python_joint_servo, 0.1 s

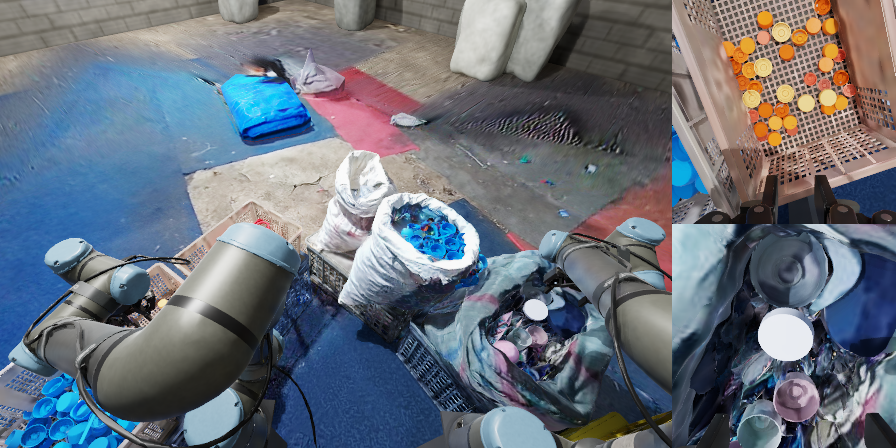R joints -114 -96 -116 -61 91 1, 378 -616 800, 0 0 -100, -43 -90 0, 87. L joints -17 -79 -130 -63 91 31, 229 610 809, 1 -1 -100, 67 -74 2, 28. Camera -91 61 1606, 67 3 -74, 5 -100 1
right.servo_j([-1.989, -1.668, -2.016, -1.057, 1.590, 0.022])
right.gripper.move(0.087)
left.servo_j([-0.291, -1.382, -2.263, -1.092, 1.583, 0.543])
left.gripper.move(0.028)

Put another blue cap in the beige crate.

right.gripper.move(0.088)
left.servo_j([-0.473, -1.312, -2.283, -1.138, 1.572, 0.451])
